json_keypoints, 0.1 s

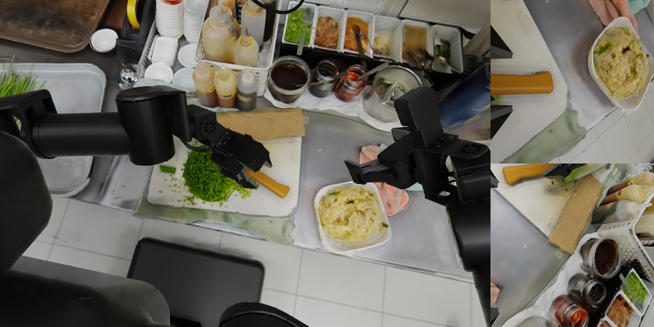R 361 -386 185, 43 43 -79, 71 -71 0, 107. L 307 -192 63, -13 -61 -78, -92 37 -14, 49. Camera 111 -201 753, 29 6 -95, 20 -98 0
{"right": {"points": [309.1, -438.3, 279.9, 316.4, -341.4, 185.2, 406.0, -430.9, 185.2]}, "left": {"points": [322.2, -118.0, 156.4, 275.3, -178.9, 58.0, 338.4, -204.6, 67.9]}}

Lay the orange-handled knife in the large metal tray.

{"right": {"points": [309.1, -438.4, 279.9, 316.4, -341.5, 185.2, 405.9, -431.0, 185.2]}, "left": {"points": [318.8, -128.9, 140.3, 271.6, -189.9, 42.3, 334.1, -215.3, 51.7]}}
